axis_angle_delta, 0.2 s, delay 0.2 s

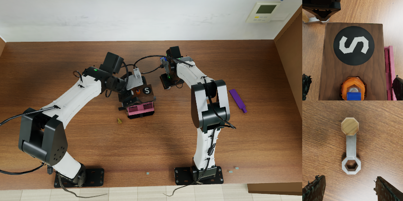R 438 -150 55, 24 10 -97, 36 -93 0, 56. L 328 4 159, 10 -62 -77, -98 -19 2, 93. Camera -46 -36 878, 43 -2 -90, -2 -100 2

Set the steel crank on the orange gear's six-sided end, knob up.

right position: 0.0 0.0 0.0; rotation: 0.28 0.92 0.27 0.1; gripper: 5.7
left position: 0.0 0.0 0.3; rotation: -0.41 -0.91 0.00 0.4; gripper: 9.4
